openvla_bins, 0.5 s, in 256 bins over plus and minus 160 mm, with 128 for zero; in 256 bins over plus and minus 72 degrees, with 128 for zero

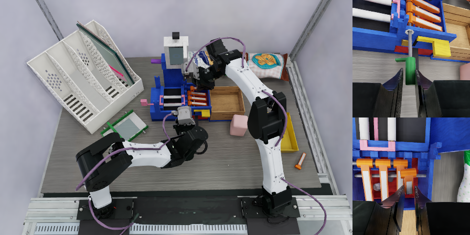R 93 -127 1028, -61 29 74, -3 -94 35, 13. L 58 27 964, 9 -65 75, 96 -15 -25, 15. Camera 964, -2 -49 -87

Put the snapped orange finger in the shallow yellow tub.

217 138 132 126 139 135 0 128 128 128 128 128 128 0
